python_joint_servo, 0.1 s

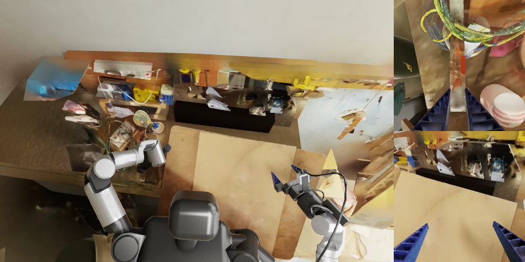R joints 42 -59 -71 -122 -126 52 -125, 337 -420 277, 89 36 -26, 38 -93 1, 103. L joints 64 158 69 -101 91 80 -45, 418 287 51, 15 47 -87, 95 -30 0, 25. Camera -88 -27 1229, 54 1 -84, 5 -100 2
right.servo_j([0.729, -1.034, -1.243, -2.126, -2.197, 0.901, -2.184])
right.gripper.move(0.103)
left.servo_j([1.116, 2.754, 1.203, -1.771, 1.587, 1.400, -0.791])
left.gripper.move(0.025)

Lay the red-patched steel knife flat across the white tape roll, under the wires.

left.servo_j([1.138, 2.784, 1.198, -1.665, 1.611, 1.412, -0.776])
left.gripper.move(0.000)
